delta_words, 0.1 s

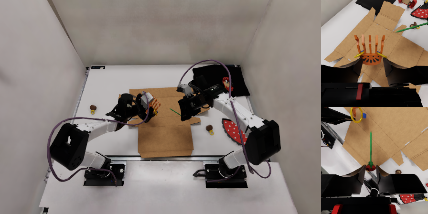R 107 774 443, -53 83 16, 68 31 66, 31. L -75 819 521, 70 42 58, 61 7 -79, 70. Camera 946, -2 84 54, 100 2 0

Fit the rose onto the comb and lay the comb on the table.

R left 13 up 1 near 15 tipnear 1 cw 1 tipright 1 close 31 L right 5 up 13 away 20 tipaway 3 ccw 7 tipright 5 close 42
